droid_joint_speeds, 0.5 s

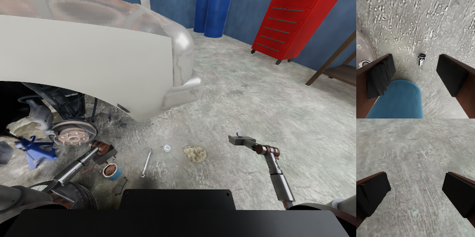R joints -101 79 112 -98 25 46 -11, 657 -451 187, 72 2 -69, 1 -100 -2, 72. L joints -88 -77 97 -79 -9 72 -64, 531 544 46, 8 9 -99, 72 -69 -1, 58. Torso joints 19. Base. Head 0 48. Camera 153 0 969, 67 0 -74, 0 -100 1

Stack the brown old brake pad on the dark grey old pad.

[0.00, 0.00, 0.00, 0.00, 0.00, 0.00, 0.00, 0.00, 0.27, 0.13, -0.42, -0.39, -0.35, 0.31, -0.06, 0.08, 0.000, 0.000, 0.000, -0.002, 0.00, 0.00]
